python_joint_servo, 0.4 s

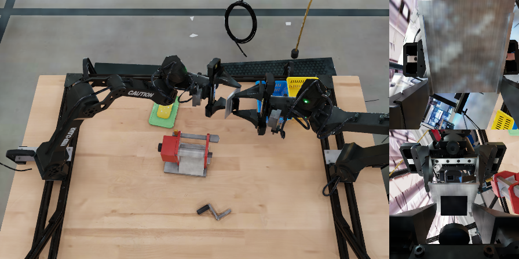R joints -33 70 26 44 -30 -65, 128 -108 250, 6 100 -1, -42 1 -91, 55. L joints 30 133 85 65 55 54, 162 -105 235, -43 -89 18, -41 1 -91, 66. Camera -297 2 1028, 41 1 -91, 1 -100 -1
right.servo_j([-0.580, 1.221, 0.449, 0.767, -0.523, -1.133])
right.gripper.move(0.055)
left.servo_j([0.530, 2.321, 1.482, 1.137, 0.960, 0.951])
left.gripper.move(0.066)

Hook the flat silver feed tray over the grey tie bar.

right.servo_j([-0.625, 1.137, 0.410, 0.723, -0.568, -1.134])
right.gripper.move(0.056)
left.gripper.move(0.025)
